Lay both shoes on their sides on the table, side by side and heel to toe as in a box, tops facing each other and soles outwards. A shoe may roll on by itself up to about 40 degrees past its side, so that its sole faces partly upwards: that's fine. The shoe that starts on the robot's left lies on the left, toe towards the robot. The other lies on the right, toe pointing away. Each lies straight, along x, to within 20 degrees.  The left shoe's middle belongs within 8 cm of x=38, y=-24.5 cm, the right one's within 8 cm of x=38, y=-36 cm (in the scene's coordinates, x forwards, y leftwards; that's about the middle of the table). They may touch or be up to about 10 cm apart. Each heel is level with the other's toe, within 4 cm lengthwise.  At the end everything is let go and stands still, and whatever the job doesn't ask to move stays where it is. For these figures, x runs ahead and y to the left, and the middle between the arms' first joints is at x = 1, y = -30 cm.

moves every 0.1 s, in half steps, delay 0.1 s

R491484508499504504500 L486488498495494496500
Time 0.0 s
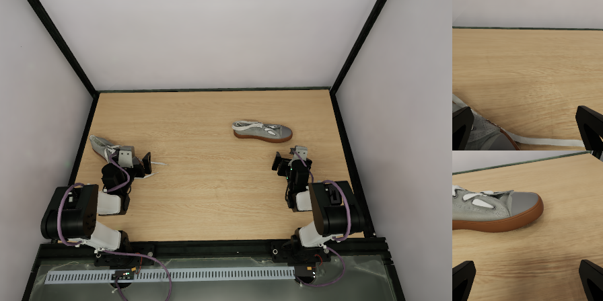C561 R565734375504539592599511492093 L415728374512530595599493490093

R478468516498510509500 L469476496492486491500
R466446529493530526500 L451462495482466479500
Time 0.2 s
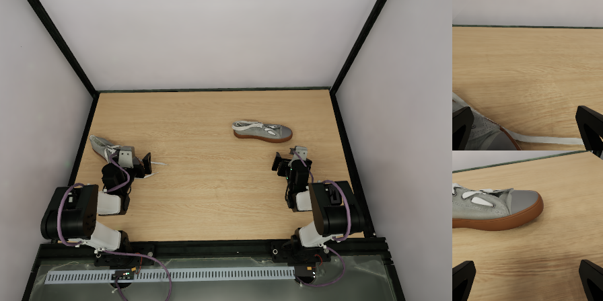C561 R565734375504541591599511491093 L415729374511532594599493490093

R458422545491550543500 L435452499475448468500
R463430545485570556500 L428462498463432457500
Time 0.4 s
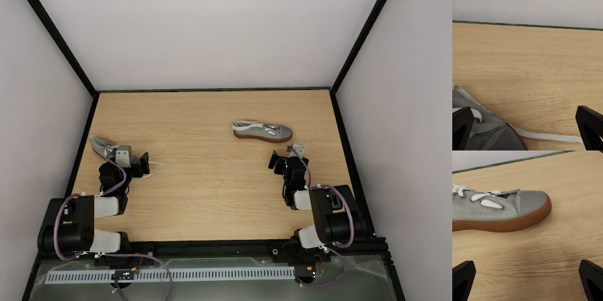C561 R560730377504542591598515489093 L413725373507534594599489496093

R474456533476582564500 L424488489453424451500
R484488518468590567500 L423516478444420446500
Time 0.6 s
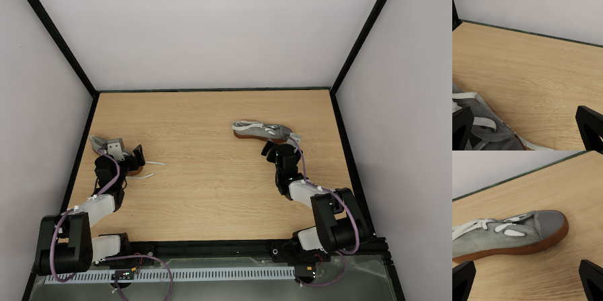C561 R554721383508543590593529478093 L408718375497537593597480511093

R487504512463592566500 L423526470440418444500
R482512511463592566500 L424524465444420446500
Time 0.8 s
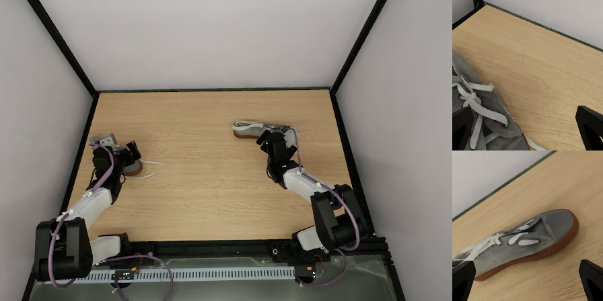C561 R550718387516550585582542460093 L403718375487549586591471530093

R478510507465592565500 L425522464447420448500
R475510504467588562500 L425526461452428455500
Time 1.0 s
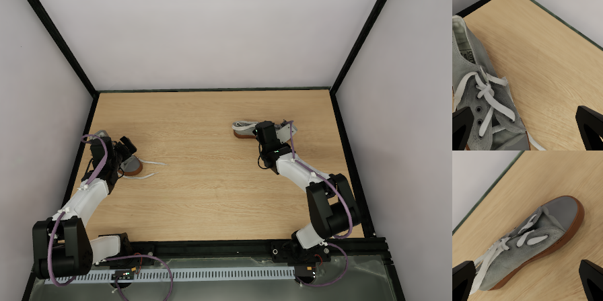C561 R547718391521560577565550443093 L398717375480560577580465549093

R473510503468586557500 L431526458456436462500
R470512501471574549500 L441518461468452472500
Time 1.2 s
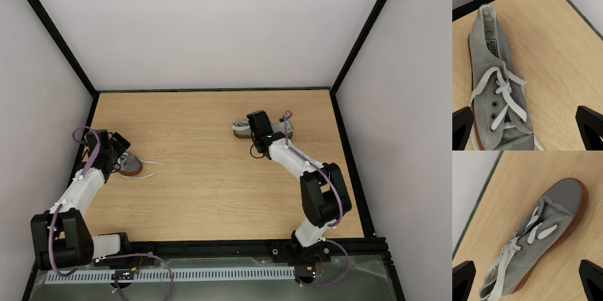C561 R543717394524569568544555429093 L393718374475571566567463565093

R465512501473564543500 L448512468479466482500
R466514497479546530500 L466506475488480489500
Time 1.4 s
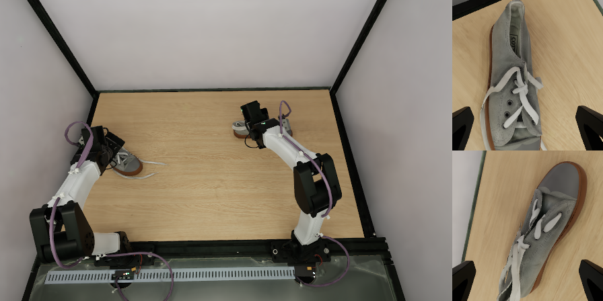C561 R540717397526575560525555420093 L389720372473577557556464575093

R470512492484532518500 L481500486492488493500
R483510485488518508500 L491494495498494496500
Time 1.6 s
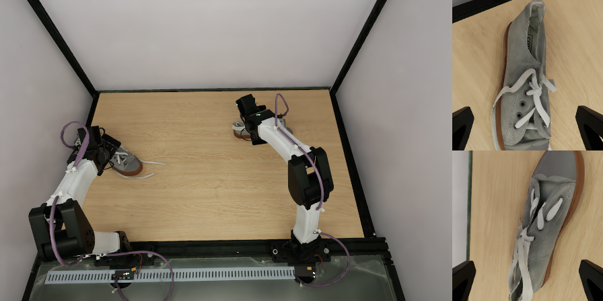C561 R537717399526579555512554416093 L386721369472580553552466579093

R493504483492512503500 L493490502
R501500487494508500500 L493488505
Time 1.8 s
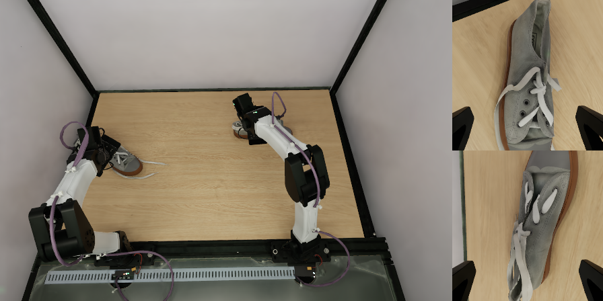C561 R535719398526581552508552415093 L386721369472581552551467579093

R501496493497506500500 L493488505
R500494494 L493490505
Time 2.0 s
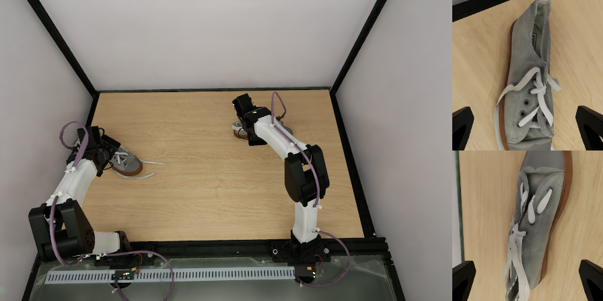C561 R535719397527582550506551414093 L386721369472581552551467579093

R498494496 L495494503
R497494497
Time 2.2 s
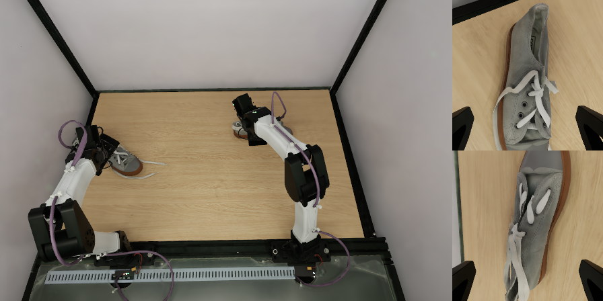C561 R535719397527582550506551414093 L386720369472580553550466579093

R498498499
hold
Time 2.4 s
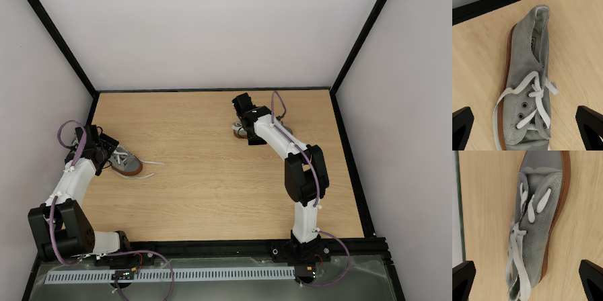C561 R535718397527582550505551414093 L385720369472580552550466580093

R504502498
hold
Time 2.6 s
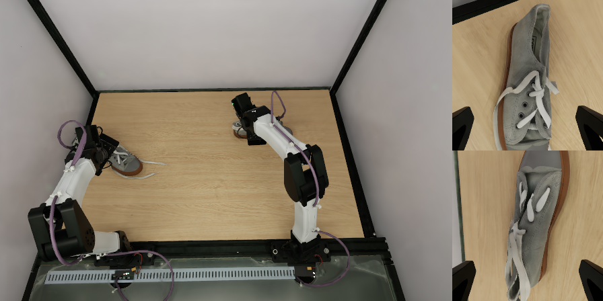C561 R535718397527583549505550414093 L385720369472581552549466580093

hold
hold
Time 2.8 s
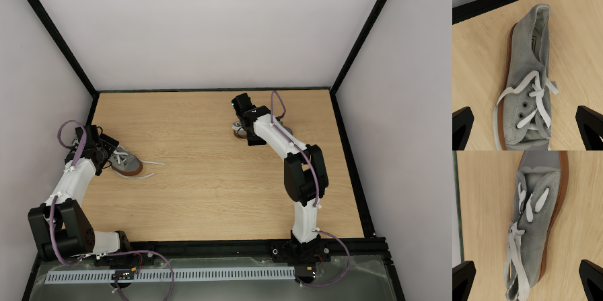C561 R535718397527583549505550413093 L385720369472581552549466580093

R501518508500504500500 L489510509
R501536517500508500500 L479520518
R501564530501514498500 L461538532500498500500
R501580544503520500500 L448548547503498503500
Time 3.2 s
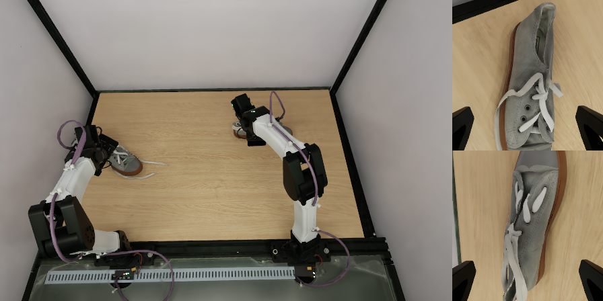C561 R535722397528584547504548413093 L384723370472582550548467581093

R502574552507518501500 L453552557505500504500
R505562555510514501500 L463554561508502507500
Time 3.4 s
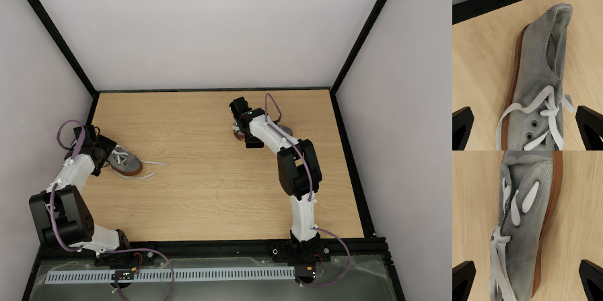C561 R534729399530584544501546411093 L380728372472583548545468583093

R506542551511508502500 L480548559510506506500
R507530549511506502500 L487542558510506506500
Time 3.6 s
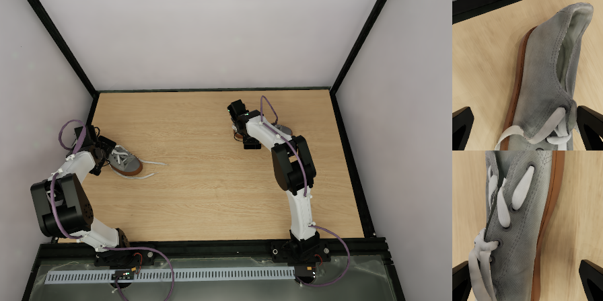C561 R533736401531585543499546411093 L377734375472584546544469584093

R511518542510506501500 L492532552510506506500
R511514536510504501500 L495526546510506506500
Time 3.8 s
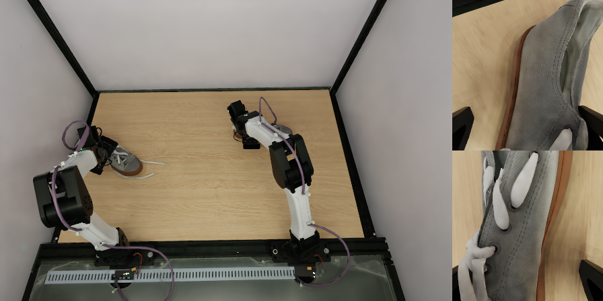C561 R533739404531584544498547412093 L376739378472584547545468584093

R510504528508502499500 L500516537509506505500
R508498521508502499500 L502512528508504507500
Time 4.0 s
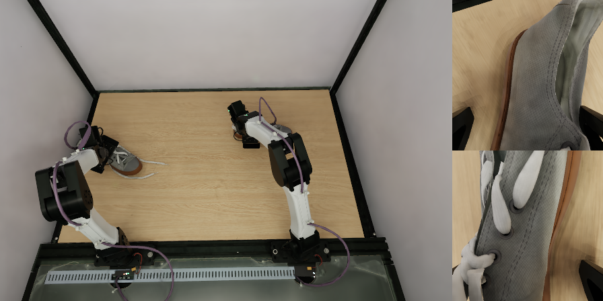C561 R533740405531584544498548412093 L376741381471583549545467583093

R511496515506502500500 L504508520503504505500
R512496513 L504502514503504505500
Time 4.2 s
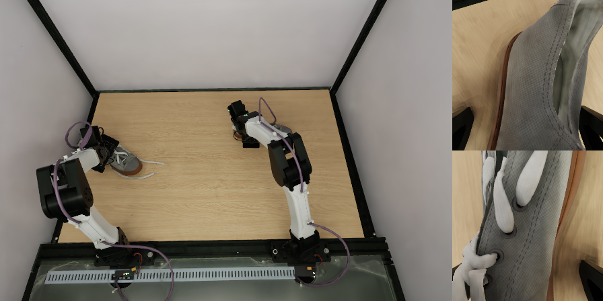C561 R533741406531584545497548413093 L375743382471582550545466582093

R514496512504502498460 L502498510503504505500
R514496512504502498460 L502496507503504505500
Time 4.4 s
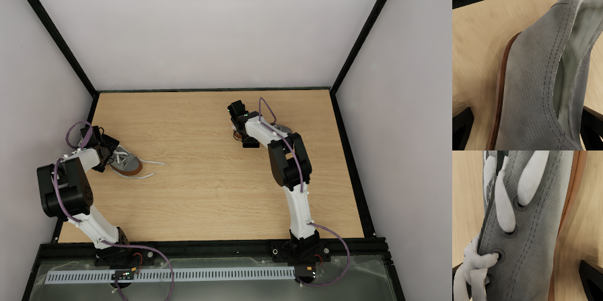C561 R533740406531583546497549413086 L375743383471582550545466582093

R511498509503502497460 L505498507502504504500
R511502499498500496460 L505498507502504504500
